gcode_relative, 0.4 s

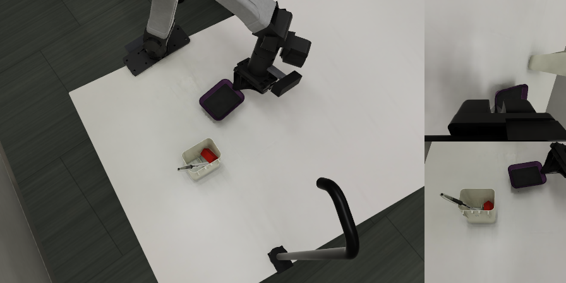R 244 104 51, 20 -41 -89, 9 -90 43, 2. Camera 569 -225 1041, -23 18 -96, 59 81 1

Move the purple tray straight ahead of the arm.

G91 G1 X-4.0 Y-37.2 Z-27.6 A-1.1 B1.5 C-4.8 S0.0
